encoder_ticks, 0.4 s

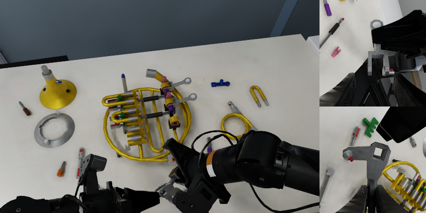R joints 54 72 -49 6 40 -87, 169 -31 194, 26 44 -86, 62 60 50, 10. L joints -22 58 -25 -80 51 39, 136 38 195, 8 -93 -35, -34 -35 87, 45. Camera -5 37 736, 54 -9 -83, -17 -99 0
2661,2867,1489,2120,2507,1053,10,1793,2710,1765,1136,2626,2495,45

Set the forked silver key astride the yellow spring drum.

2661,2867,1489,2120,2507,1053,0,1756,2727,1754,1116,2596,2501,44
